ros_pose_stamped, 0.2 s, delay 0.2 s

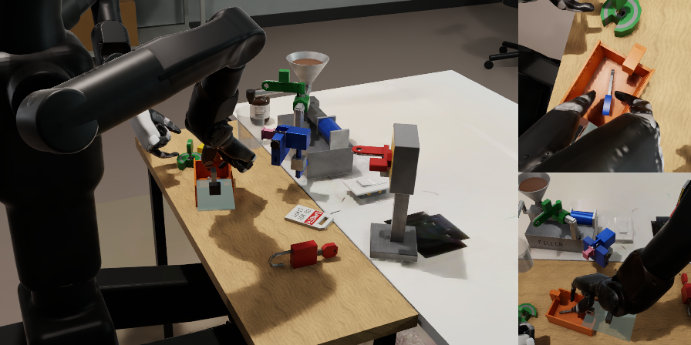R 357 108 60, -22 46 -86, 97 22 -13, 24, tips 14 89 169, 14 130 188, 6 91 124, -9 97 116, -31 110 118. L 315 243 71, 88 4 -47, -35 -61 -71, 46, tips -13 89 164, -13 155 170, -3 111 116, 11 112 111, 34 113 109. Camera -107 -1126 768, 37 79 -48, 91 -42 0
right_pose: {position: {x: 0.3574, y: 0.1078, z: 0.0605}, orientation: {x: -0.616, y: -0.743, z: -0.111, w: 0.237}}
right_gripper: {position: 0.0240}
right_thumb: {thumb_x: 0.0145, thumb_y: 0.0888, thumb_z: 0.1689}
right_index: {index_x: 0.0136, index_y: 0.1299, index_z: 0.1885}
right_middle: {middle_x: 0.0062, middle_y: 0.0914, middle_z: 0.1239}
right_ring: {ring_x: -0.0085, ring_y: 0.0968, ring_z: 0.1162}
right_little: {little_x: -0.0305, little_y: 0.1104, little_z: 0.1183}
left_pose: {position: {x: 0.3153, y: 0.2435, z: 0.0709}, orientation: {x: -0.775, y: 0.368, z: -0.454, w: 0.241}}
left_gripper: {position: 0.0458}
left_thumb: {thumb_x: -0.0127, thumb_y: 0.0893, thumb_z: 0.1640}
left_index: {index_x: -0.0126, index_y: 0.1547, index_z: 0.1704}
left_middle: {middle_x: -0.0033, middle_y: 0.1105, middle_z: 0.1158}
left_ring: {ring_x: 0.0109, ring_y: 0.1120, ring_z: 0.1109}
left_little: {little_x: 0.0345, little_y: 0.1135, little_z: 0.1093}

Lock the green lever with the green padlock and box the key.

right_pose: {position: {x: 0.3576, y: 0.1068, z: 0.0859}, orientation: {x: -0.614, y: -0.745, z: -0.112, w: 0.236}}
right_gripper: {position: 0.0300}
right_thumb: {thumb_x: 0.0144, thumb_y: 0.0893, thumb_z: 0.1687}
left_pose: {position: {x: 0.3344, y: 0.2437, z: 0.0608}, orientation: {x: -0.775, y: 0.369, z: -0.454, w: 0.241}}
left_gripper: {position: 0.0517}
left_thumb: {thumb_x: -0.0127, thumb_y: 0.0895, thumb_z: 0.1640}
left_index: {index_x: -0.0125, index_y: 0.1544, index_z: 0.1704}
